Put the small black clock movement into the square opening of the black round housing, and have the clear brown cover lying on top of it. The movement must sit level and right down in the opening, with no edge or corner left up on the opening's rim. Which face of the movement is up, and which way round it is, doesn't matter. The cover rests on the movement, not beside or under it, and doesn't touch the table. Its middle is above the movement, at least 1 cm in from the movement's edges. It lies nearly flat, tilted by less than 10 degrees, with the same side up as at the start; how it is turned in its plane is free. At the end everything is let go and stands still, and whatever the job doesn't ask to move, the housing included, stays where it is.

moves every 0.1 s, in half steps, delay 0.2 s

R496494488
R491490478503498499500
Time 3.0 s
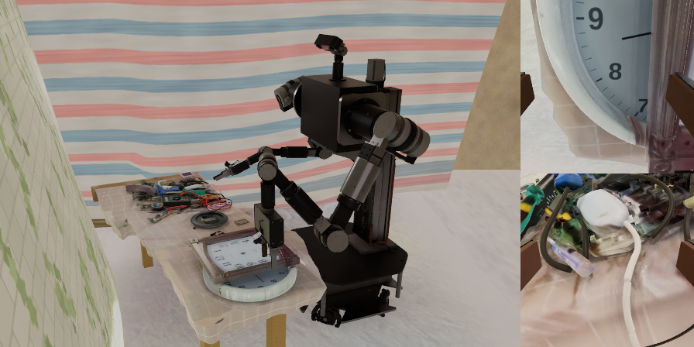C520 R442706797413536467478530593074e583687852 L506690570502600499467502594074e559677584

R478476449504496495500
R467464426506494494500
R461452403506492494500
R460448388509492493500e412542355
R470452378512490491500e412528349
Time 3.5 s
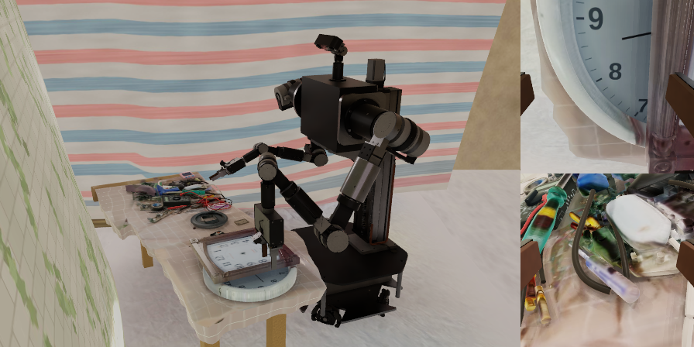C520 R436700781417544465475526593074e573693835 L506690570502600499467502594074e559677584

R483458372511488487500
R499470374514484486500
R512478374516484485500
R525488377519484483495
R534492376517482483495e422490440
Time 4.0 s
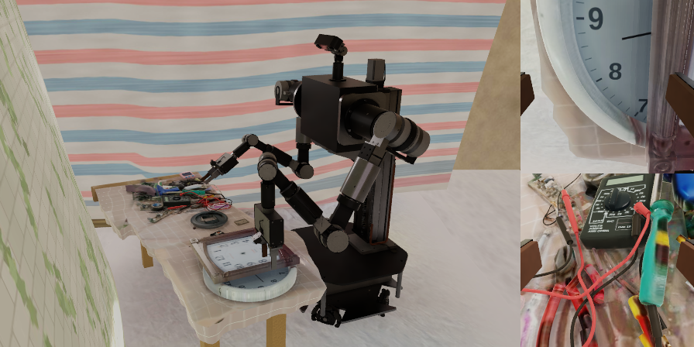C520 R435693745430561463465516592073e550697800 L506690570502600499467502594074e559677584

R540498378517480483500e412490455
R537500386521480484500
R540500383519482482500
R541500381519482482500e422462433
R539502380519482482494e412460444
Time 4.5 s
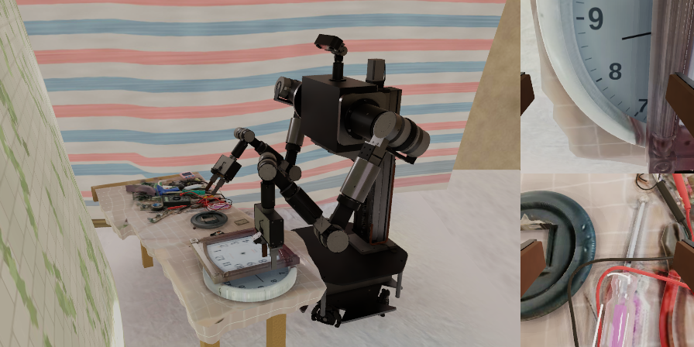C520 R445694717447578465453507588070e534691782 L506690570502600499467502594074e559677584

R534504383519482483494
R534508378516482485500
R532514377516484485500e437436433
R528518382516486485500e409432452
R518520387515486488500
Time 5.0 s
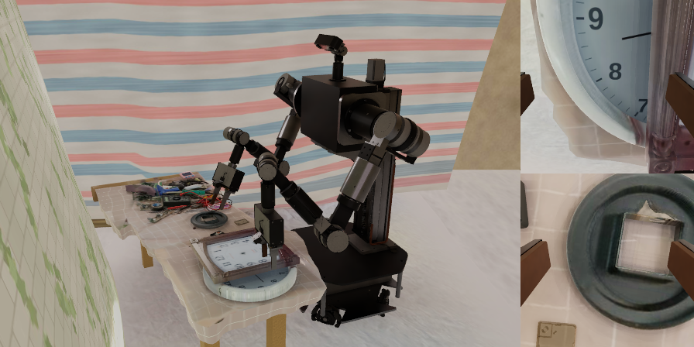C520 R455698684467591473440502580064e517677764 L506690570502600499467502594074e559677584

R513518407512488491500
R507514428509492493500e414422473
R500508453506496496500
R495504473
R500502487
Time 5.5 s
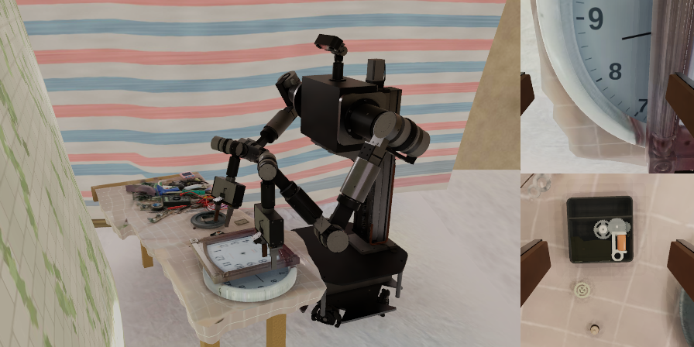C520 R459703662478595480433501575064e497660755 L506690570502600499467502594074e559677584

hold
hold
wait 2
R500512500500498500500
R500526500500496500500
R499538502
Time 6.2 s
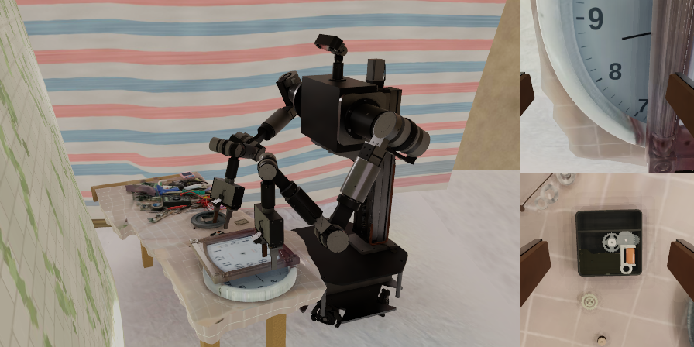C520 R459705660478595479432500574064e494657754 L506690570502600499467502594074e559677584

R499546502502498501500
R499536502
R500524500
R500512500500498500495
R502504501500498500495
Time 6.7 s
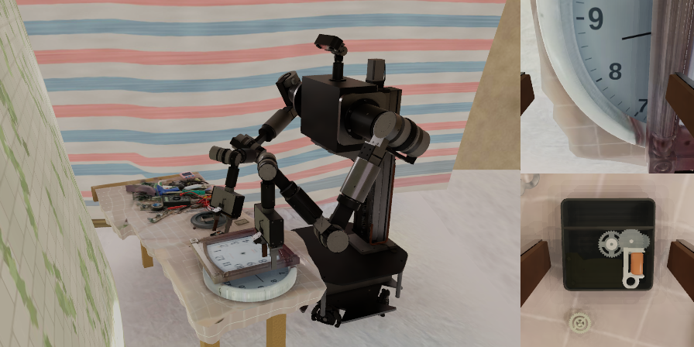C520 R458713660478595480432500573064e495659755 L506690570502600499467502594074e559677584

R500500500500500500489
R500500500500500500489
R500500500500500500489
R500500500500500500489
R500500500500500500489
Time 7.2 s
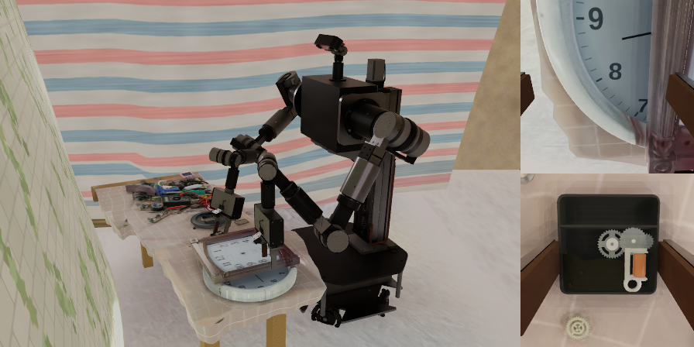C520 R459714660478595480431500573047e495660756 L506690570502600499467502594074e559677584

R500500500500500500489
R500500500500500500495
R500486500500502500495
R500472500500502500495
R495456513500504500505
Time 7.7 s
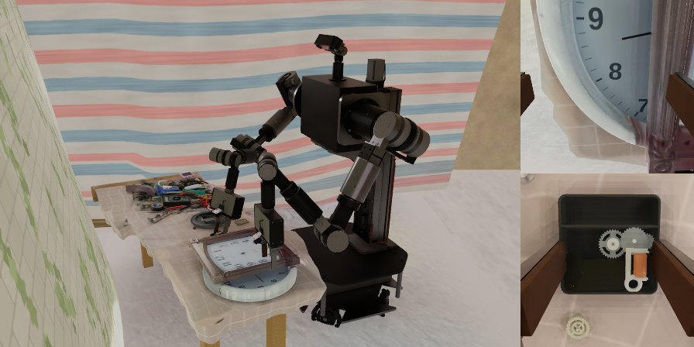C520 R459713660478596480432500573045e494660756 L506690570502600499467502594074e559677584

R490444526500508500500
R476468561498514499500
R464494593498520499500
R460508609500522500500
R460510611500522500500
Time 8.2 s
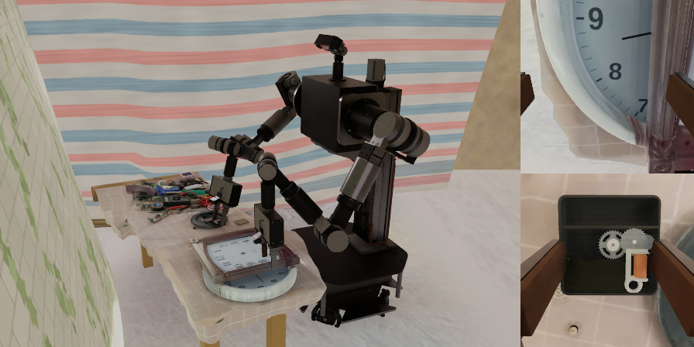C520 R453704676476596482441500581045e490664764 L506690570502600499467502594074e559677584

R466510594500520500500
R472508577500516500500
R482504551500510500500e484514539
R489502530e484506526
R493500514
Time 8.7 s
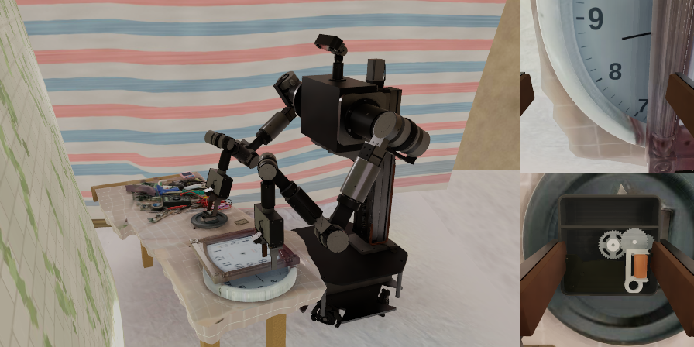C520 R446705696474596486453500588045e487673777 L506690570502600499467502594074e559677584

R497502503
hold
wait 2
R501510498
R501522498
R501526498
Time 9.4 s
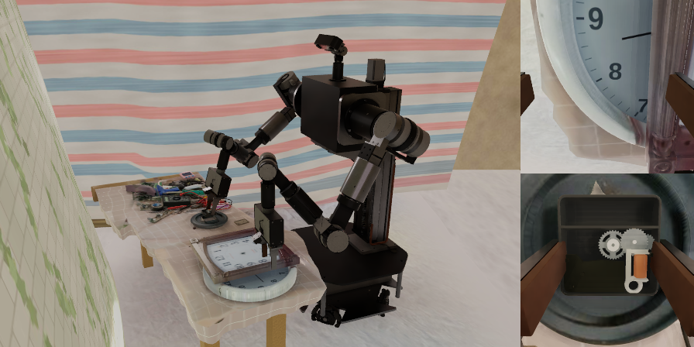C520 R446706697474595486453500588045e486673779 L506690570502600499467502594074e559677584

R500526500
R500520500
R500516500
R500508500
hold
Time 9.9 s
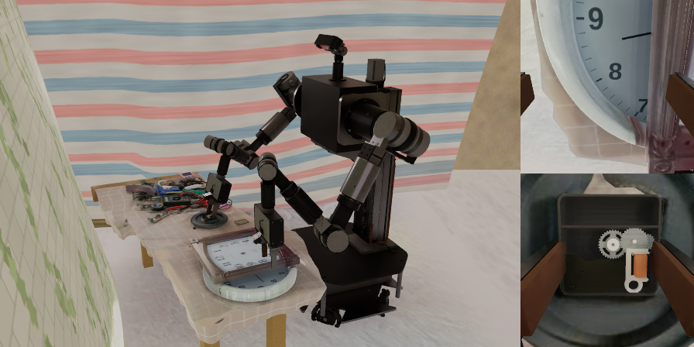C520 R446712696474595486453500588045e487675780 L506690570502600499467502594074e559677584

hold
hold
R500500500500502500514
R500498500500502500513
R500498500500500500505
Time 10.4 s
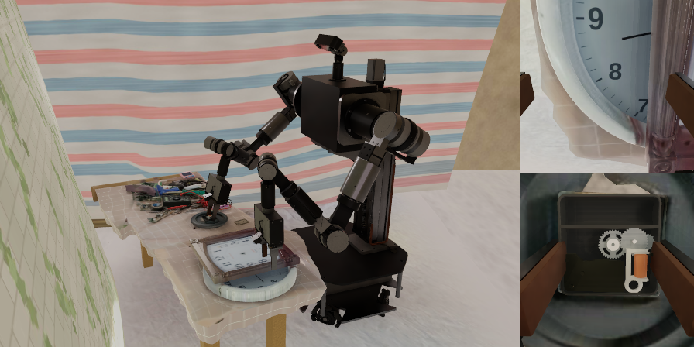C520 R446712697474595486454500589053e487675780 L506690570502600499467502594074e559677584

hold
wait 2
R500488500
R502478501
R516468497502498494500
R531460496505498491500
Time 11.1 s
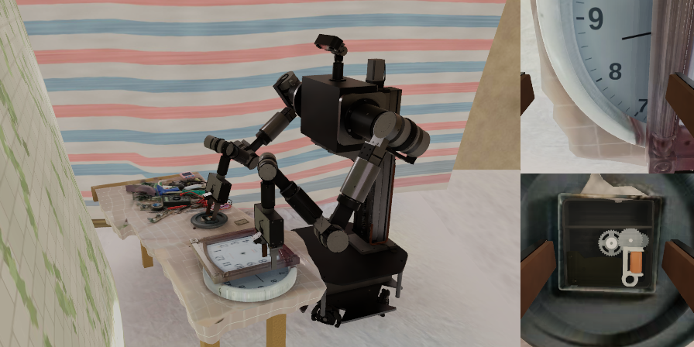C520 R446710697474596486454500589058e487674779 L506690570502600499467502594074e559677584

R563476491509496486500
R588496485511494483500
R597504484509494480495
R598506487510494478495
R583506490511494483495e518492475
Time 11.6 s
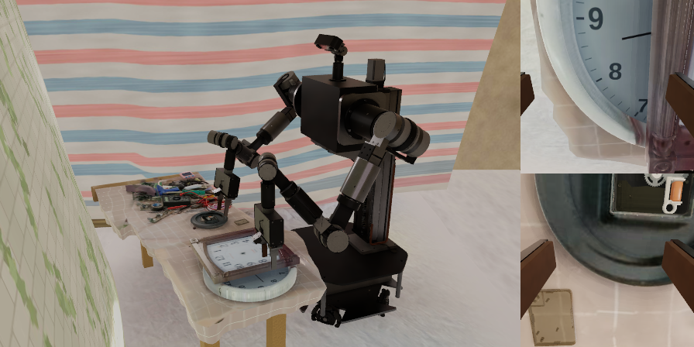C520 R467706695490599495450500586055e490671771 L506690570502600499467502594074e559677584

R565504492507496488500e509492482
R540502495505498491500
R525502496504498495500
R511500498
hold
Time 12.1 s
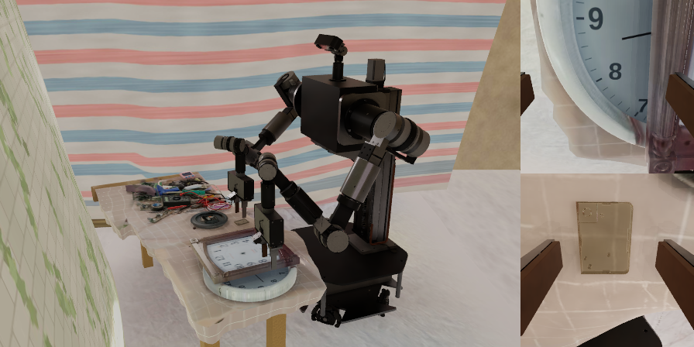C520 R479707693500600500447500585051e494670767 L506690570502600499467502594074e559677584

hold
hold
R498510499
R496522499
R497532501
R499538502
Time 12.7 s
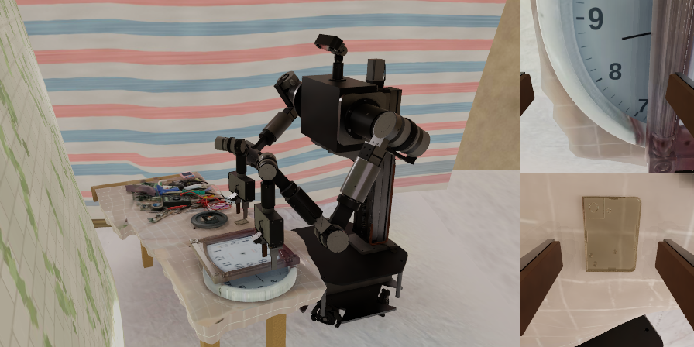C520 R479710693500600500447500585051e494671767 L506690570502600499467502594074e559677584

R499528502
R499516502e485500512
R500510500500502500495e481498510
R497506501500502500495
R499504502500500500495
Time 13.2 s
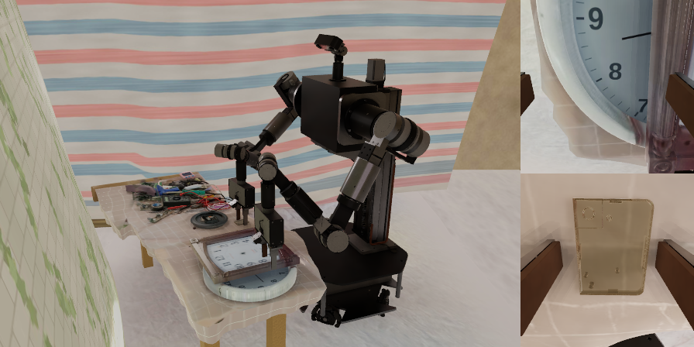C520 R479715693500600500448500585048e494672769 L506690570502600499467502594074e559677584

R499502502500500500495
R500500500500500500495
R501500498500500500495
R500500500500500500495
R500500500500500500495
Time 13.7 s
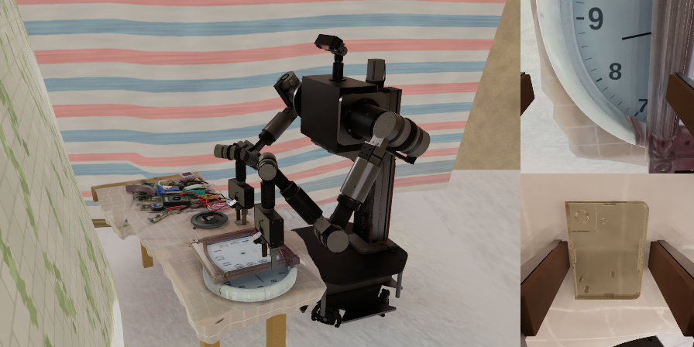C520 R479715693500600500448500585041e493672770 L506690570502600499467502594074e559677584

R499498502500500500495
R500498500500500500495
R500500500500500500495
R500500500500500500495
R498488499500500500507
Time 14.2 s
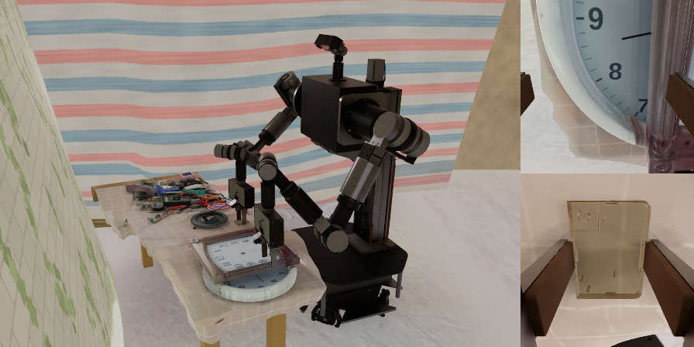C520 R479715693500600500448500585037e493672769 L506690570502600499467502594074e559677584

R498476499
R489460500
R480448501
R445468504
R415492505
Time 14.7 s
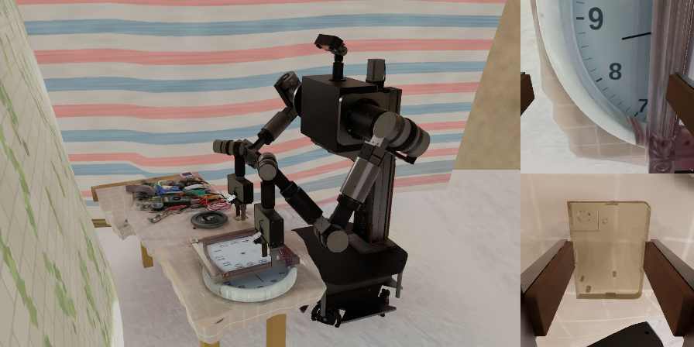C520 R477707694500600500448500585037e489668769 L506690570502600499467502594074e559677584

R399504510
R391506512
R407504511
R426504509
R451502506
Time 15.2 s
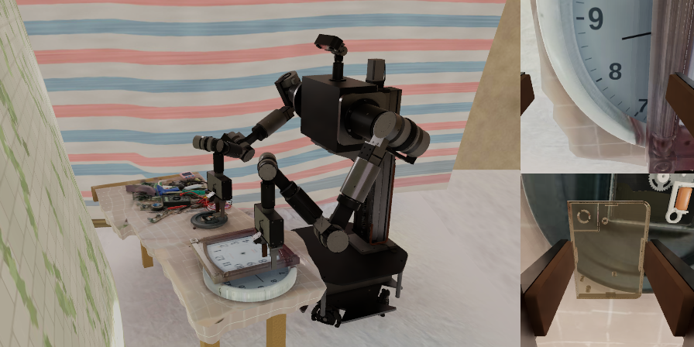C520 R452708696500600500448500585037e480661770 L506690570502600499467502594074e559677584

R471500504
R487500502
hold
hold
hold
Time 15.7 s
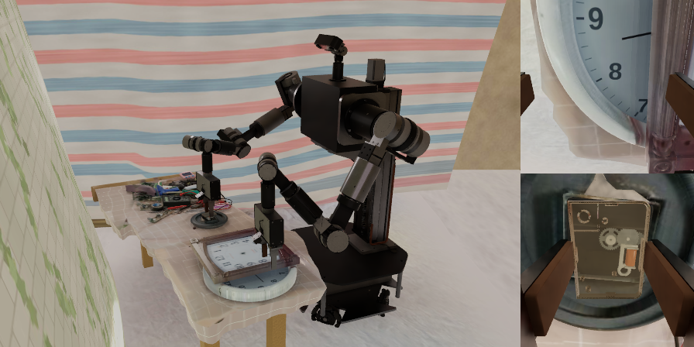C520 R445708696500600500448500585037e476658770 L506690570502600499467502594074e559677584

R499510497
R497520497
R500520500
R502516501
R500510500
hold
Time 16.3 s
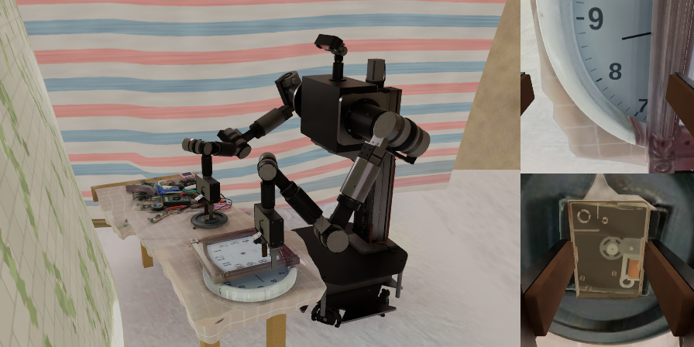C520 R444712696500600500448500585037e476658770 L506690570502600499467502594074e559677584

hold
hold
R500500500500500500514
R500498500500500500514
R500498500500500500506
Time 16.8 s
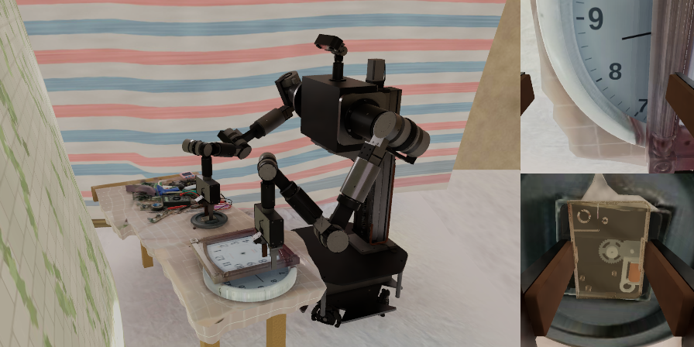C520 R444712696500600500448500585048e477659771 L506690570502600499467502594074e559677584

hold
R500488500
R500476500
R503450503
R506430506e497486490
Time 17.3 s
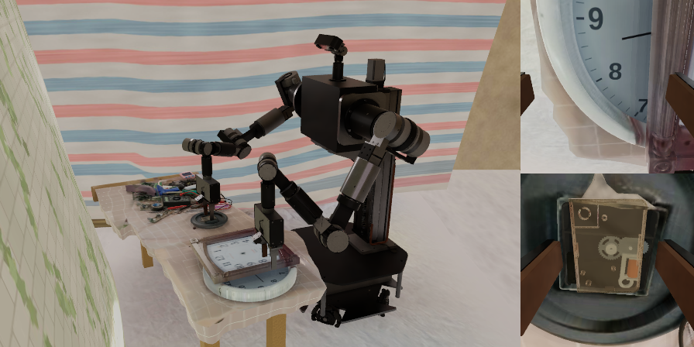C520 R445708696500600500448500585051e476657770 L506690570502600499467502594074e559677584

R505430508e499490491
R511438510
R507456509
R502474505
R501488503
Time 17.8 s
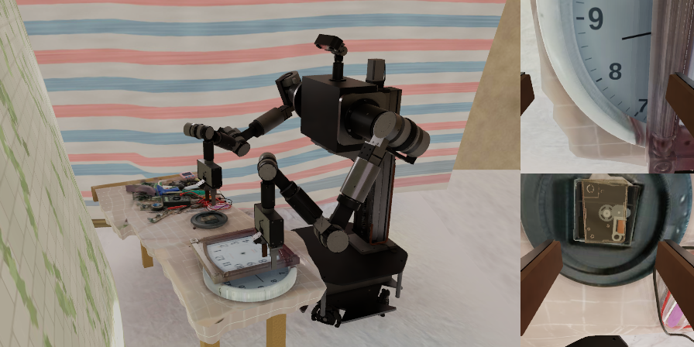C520 R447694699500600500448500585051e475655769 L506690570502600499467502594074e559677584

hold
hold
hold
hold
hold
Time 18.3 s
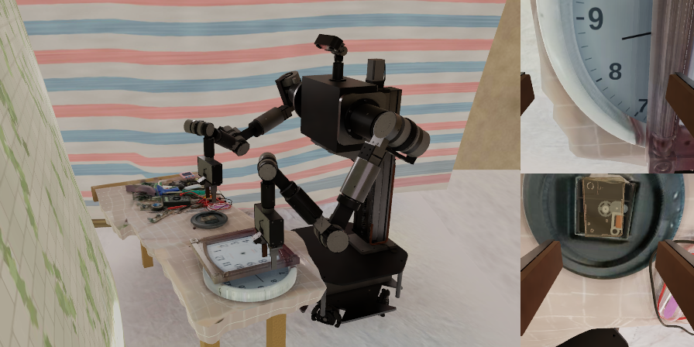C520 R447692699500600500448500585051e475654769 L506690570502600499467502594074e559677584

hold
hold
hold
hold
hold
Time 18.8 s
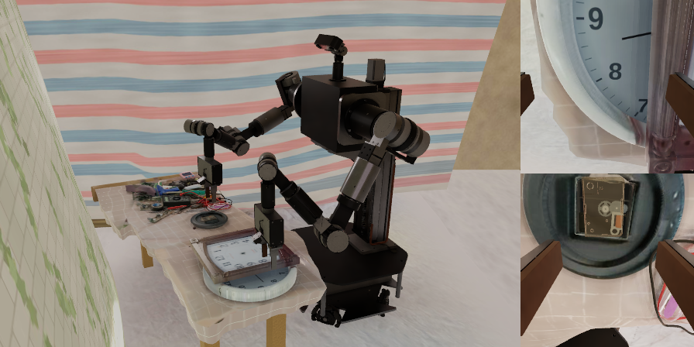C520 R447692699500600500448500585051e474654769 L506690570502600499467502594074e559677584

hold
hold
hold
hold
hold
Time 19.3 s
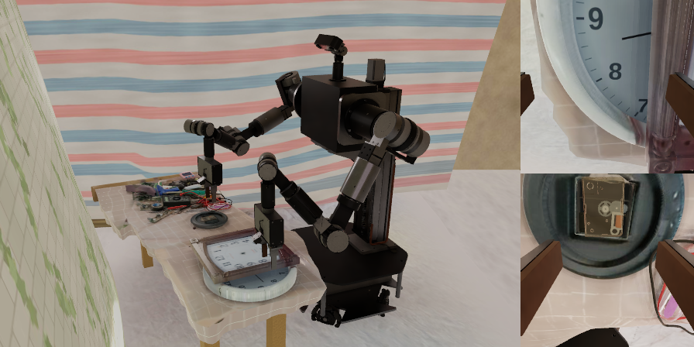C520 R447692699500600500448500585051e474654769 L506690570502600499467502594074e559677584

done
